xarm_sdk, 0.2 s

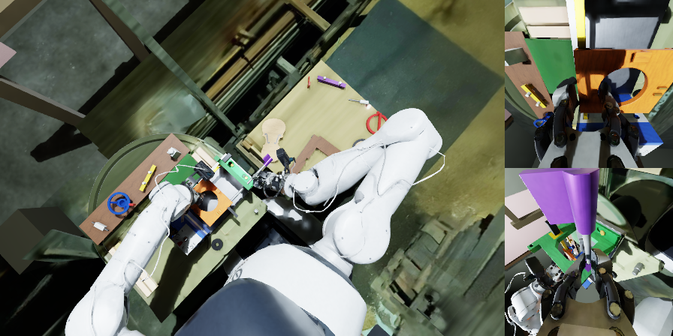R 264 -208 154, 65 33 -68, -73 1 -69, 9. L 391 -18 154, 0 -17 -99, -100 0 0, 39. Camera 231 -151 1132, 7 -8 -99, -73 -68 0
right.set_servo_cartesian([264.3, -208.0, 154.1, -134.8, 14.1, -77.1])
right.set_gripper_position(66)
left.set_servo_cartesian([391.3, -17.5, 154.3, -179.7, -9.9, -90.1])
left.set_gripper_position(278)

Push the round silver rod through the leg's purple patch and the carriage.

right.set_servo_cartesian([264.4, -206.4, 154.7, -134.6, 14.7, -76.9])
right.set_gripper_position(181)
left.set_servo_cartesian([391.1, -18.3, 154.6, -179.7, -10.1, -90.0])
left.set_gripper_position(0)
